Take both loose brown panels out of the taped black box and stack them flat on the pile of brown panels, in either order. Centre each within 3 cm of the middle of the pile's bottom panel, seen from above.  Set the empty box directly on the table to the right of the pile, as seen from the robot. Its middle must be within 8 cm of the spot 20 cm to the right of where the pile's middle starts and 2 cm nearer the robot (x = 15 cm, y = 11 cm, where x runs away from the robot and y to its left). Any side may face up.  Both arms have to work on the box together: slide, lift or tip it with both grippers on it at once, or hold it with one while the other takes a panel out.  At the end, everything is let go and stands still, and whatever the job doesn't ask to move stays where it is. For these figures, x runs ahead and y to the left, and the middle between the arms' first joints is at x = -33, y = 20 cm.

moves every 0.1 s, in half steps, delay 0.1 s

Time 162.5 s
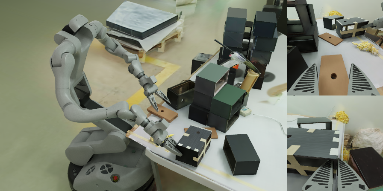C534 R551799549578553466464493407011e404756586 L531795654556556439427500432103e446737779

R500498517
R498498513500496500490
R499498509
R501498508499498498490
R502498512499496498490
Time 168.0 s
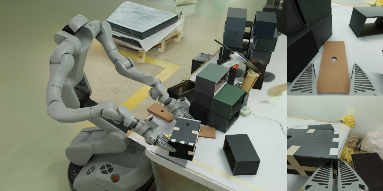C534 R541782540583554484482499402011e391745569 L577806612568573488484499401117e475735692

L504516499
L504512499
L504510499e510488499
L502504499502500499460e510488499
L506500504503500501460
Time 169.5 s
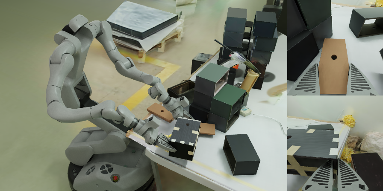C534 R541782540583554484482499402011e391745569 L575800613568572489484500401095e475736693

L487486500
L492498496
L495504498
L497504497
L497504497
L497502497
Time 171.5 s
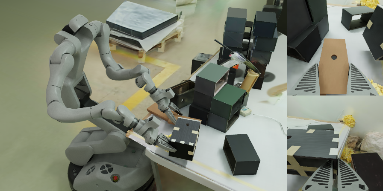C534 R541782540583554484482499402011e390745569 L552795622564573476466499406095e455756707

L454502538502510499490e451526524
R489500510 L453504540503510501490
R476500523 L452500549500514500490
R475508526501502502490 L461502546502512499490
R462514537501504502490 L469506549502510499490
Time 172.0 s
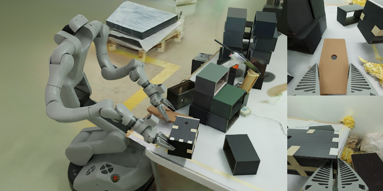C534 R538781542583553483481499402011e387746570 L540794632561573469456498410095e447761718

R450510550501506502490 L472504559502512499490
R450516556 L477506561504510499490
R448518557503504503490 L482506562506508498490
R444516556503506501490 L476504557504510499490
R443516561501504502490 L479504561504510499490
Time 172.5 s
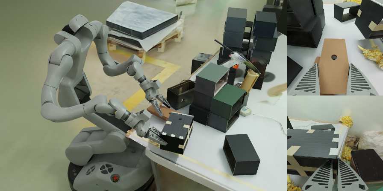C534 R527780553582553478475499403011e378750575 L533794644558573463447499415095e447760737

R443516561501504504490 L477506559502512499490
R443512561503504503490e459524546 L474506558502512499490
R443514561503504501490e457524552 L472506557502512499490
R442514559501506502490 L473510550502510499490e498456596
R442512557501506502490 L476512545502510499490e503446599
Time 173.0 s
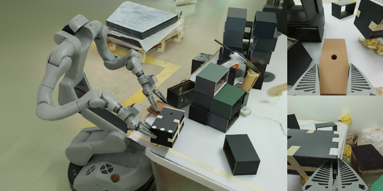C534 R514781566581553474470500405011e367755585 L527795656553573457439499421095e445755757

R444510558501506502490 L481512547502508499490
R444510558501506502490 L488518532
R446506557503506501490e458516572 L497526514e510464539
R446506556503506501490e455516582 L499524504e520466531
R442510559503506501490 L505516509
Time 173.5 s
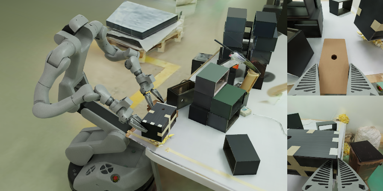C534 R502781579579553470465500407011e357757598 L524799662552573455436499424095e446746771

R442510559 L504512505
R446506556503506501490e447492578 L503510503
R446508556501508502490e448490591 L503506501502500499514e512486509
R443512561503506501490 L503502501501500497507e512484510
R445512554503506501490 L507498502499500498506
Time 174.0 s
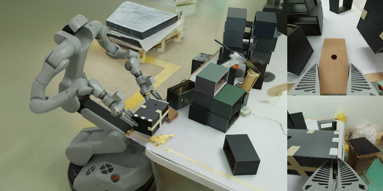C534 R489782593578553466460501408011e345755614 L524801662552573456435499424100e447743773

R452526545e441466555 L503500503500500500515
R458544543501504502490e444462558 L501500504500500500514
R469546537504504505490 L501502502500500500508
R485554522 L499478504
R494562508e485486535 L496454508
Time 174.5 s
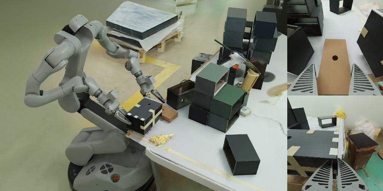C534 R481790601576554463456501410011e334749624 L524800663552573456436499424113e448741775

R497558510e487488541 L485444516e507476519
R493544511 L478452521e503464531
R498526507 L480464526
R498520507 L480474522
R501516508e499496526 L483480517
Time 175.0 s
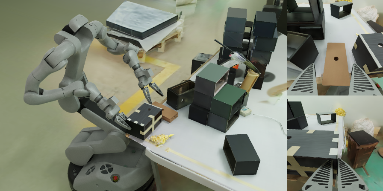C534 R481799602576554463456501410011e333747628 L520789668552573455436499424113e448736780

R500512506e500496530 L484486514e508460527
R498514507 L485490512e512454528
R497512503501500504490 L491490512
R499508503 L493490509
R501508502 L492492507
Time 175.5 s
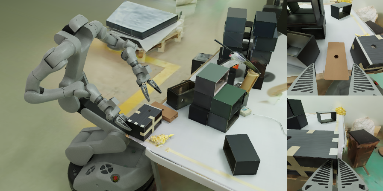C534 R480802602575555464456500410011e333747631 L517785670552573455435499424113e448729784

R503506503 L492492507e503476514
R504506505 L491494505e505472515
R504506505 L491494505
R504506505e500498513 L492496503
R504504505e500498513 L496498499
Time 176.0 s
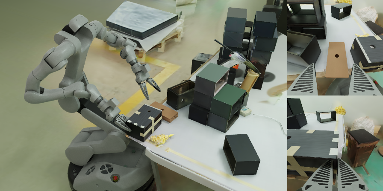C534 R481802602575555464456501410011e333747632 L516784672552573456436500424113e447726786

L497498497
R499504503
R499504503
R499504503
R499504503
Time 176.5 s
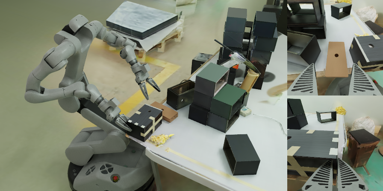C534 R481802602575555464456501410011e333747633 L516784672552573455435499424113e447726787

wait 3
R498502501500498500528
R498502501500498500528
R498500501500500500522
hold
hold
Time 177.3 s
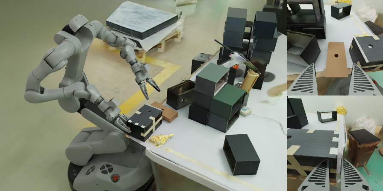C534 R481802602576555464457501410036e332746633 L516784672552573455435499424113e447726787

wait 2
R487490507
R475480513
R455464522500500500507
R441454530500500500507
R442440529500500500515
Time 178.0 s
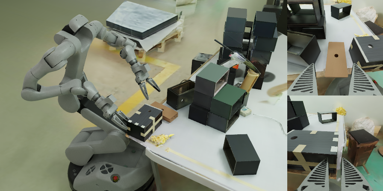C534 R473796607576555464457501410042e326740633 L516784672552573455435499424113e447726787

R451430524500500500512e451436518
R466442517500500500513e464448525
R473462514503500501508
R486480507
R494494502
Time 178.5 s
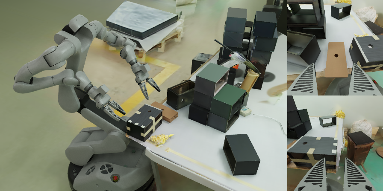C534 R466783611576555464456502410059e318729635 L516784672552573455435499424113e447726787

hold
hold
hold
hold
hold
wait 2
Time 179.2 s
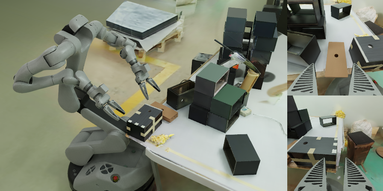C534 R465783611576555464456502410059e317729635 L516784672552573455435499424113e447726787

hold
hold
hold
hold
hold
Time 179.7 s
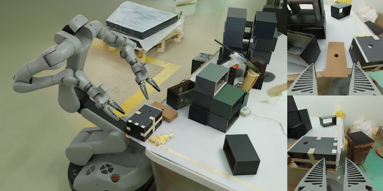C534 R465783611576555464456502410059e317729635 L516784672552573455435499424113e447726787

hold
hold
hold
hold
hold
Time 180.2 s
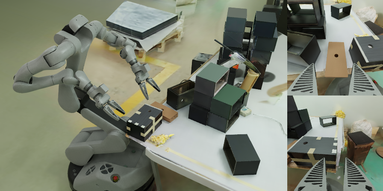C534 R465783611576555464456502410059e317729635 L516784672552573455435499424113e447726787

done
